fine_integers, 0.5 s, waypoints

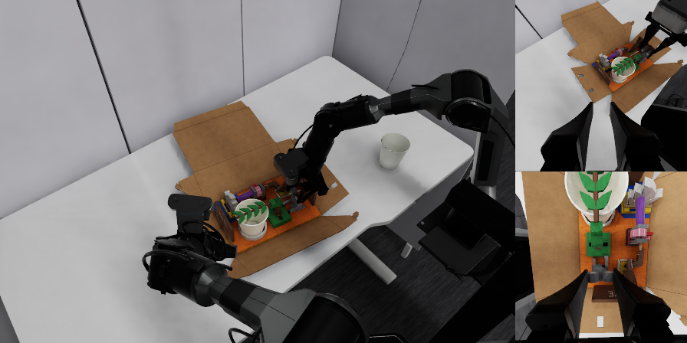R 294 -28 76, 3 30 -95, 98 -18 -2, 39. L 267 245 171, 45 -46 -77, -72 -70 0, 26. Camera -128 424 879, 51 -40 -76, -62 -79 0
29405,-2767,7587,-22389,-18588,-3275,3943,26664,24451,17053,25110,-10611,9102,2593

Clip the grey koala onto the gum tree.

30011,-2176,8466,-22205,-18591,-3964,0,26659,24430,17086,25140,-10674,9121,2600
